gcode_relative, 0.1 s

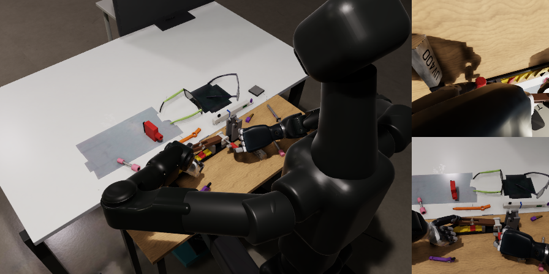R 381 -44 40, 46 33 -82, -11 94 32, 15, tips -30 89 169, -32 130 175, -33 99 117, -52 101 114, -69 103 109. L 443 98 78, 57 -78 -25, -4 28 -96, 15, tips -7 92 172, -7 131 183, 6 98 122, 25 101 123, 44 103 122. Camera -267 552 1054, 55 -39 -74, -58 -81 0

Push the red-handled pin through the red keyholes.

T1 G91 G1 X0.9 Y0.0 Z-0.6 A-0.3 B-0.8 C0.3 S0.0
T2 G91 G1 X0.0 Y0.0 Z0.0 A0.0 B0.0 C0.0 S0.0
